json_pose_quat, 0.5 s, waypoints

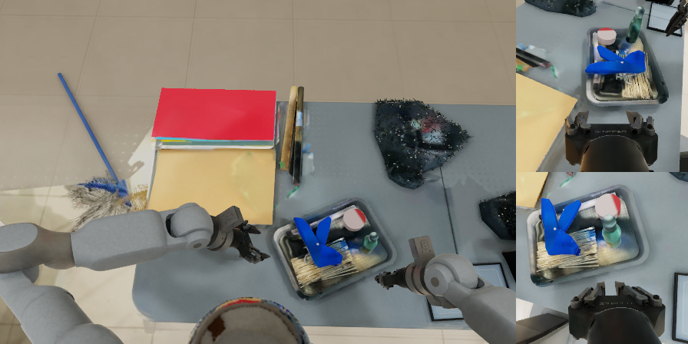R 287 -324 95, 23 22 -95, 23 -96 -16, 19. L 372 -14 93, 15 -56 -82, -93 -36 8, 73. Camera -9 -12 1253, 46 2 -89, 3 -100 0
{"right": {"position": [0.287, -0.324, 0.095], "rotation": [0.096, -0.981, -0.107, -0.128], "gripper": 0.019}, "left": {"position": [0.372, -0.014, 0.093], "rotation": [0.201, 0.793, -0.528, 0.228], "gripper": 0.073}}

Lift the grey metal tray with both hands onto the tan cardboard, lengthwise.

{"right": {"position": [0.357, -0.407, 0.104], "rotation": [0.106, -0.861, -0.475, -0.146], "gripper": 0.057}, "left": {"position": [0.318, -0.034, 0.098], "rotation": [0.148, 0.802, -0.530, 0.232], "gripper": 0.102}}
